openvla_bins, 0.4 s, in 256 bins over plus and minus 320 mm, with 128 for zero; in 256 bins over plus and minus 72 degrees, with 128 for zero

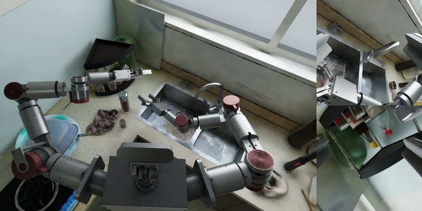R -93 -65 1250, -67 -54 51, -66 12 -74, 82. L -65 -167 1029, 77 -16 61, 61 -9 -79, 82. Camera 1200, 2 -54 -84

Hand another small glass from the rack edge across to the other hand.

133 119 108 182 149 101 255 128 128 128 128 128 128 255
